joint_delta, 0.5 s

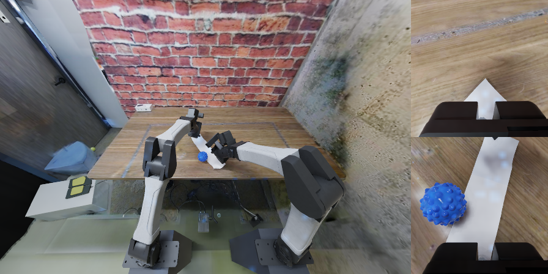R joints 27 110 71 -15 -6 -20, 399 -45 26, 48 35 -81, 72 -68 13, 0. L joints -14 140 124 -37 0 0, 569 103 46, 59 -15 -79, -25 -97 0, 0. Camera 11 43 624, 70 -1 -72, -1 -100 -1

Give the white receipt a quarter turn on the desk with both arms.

R499529499503497501500 L503541493509502503500
